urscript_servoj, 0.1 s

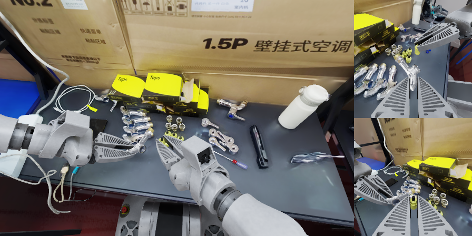R joints -82 -27 -17 -129 40 -57 -2, 556 25 107, 67 59 -46, 60 -79 -14, 17. L joints 28 68 72 -95 -50 23 -50, 537 130 70, 17 -72 -67, -94 -33 12, 19. Camera 353 -37 562, 53 5 -85, 5 -100 -2
servoj([-1.4390, -0.4631, -0.2996, -2.2512, 0.6940, -0.9918, -0.0343]) # right
rq_move(219) # right
servoj([0.4838, 1.1798, 1.2502, -1.6521, -0.8731, 0.3955, -0.8716]) # left
rq_move(215) # left

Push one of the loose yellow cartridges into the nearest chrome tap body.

servoj([-1.4612, -0.4443, -0.2509, -2.2492, 0.7465, -0.9937, -0.0035]) # right
rq_move(255) # right
servoj([0.5676, 1.2478, 1.2235, -1.7152, -1.0341, 0.3757, -0.7623]) # left
rq_move(255) # left
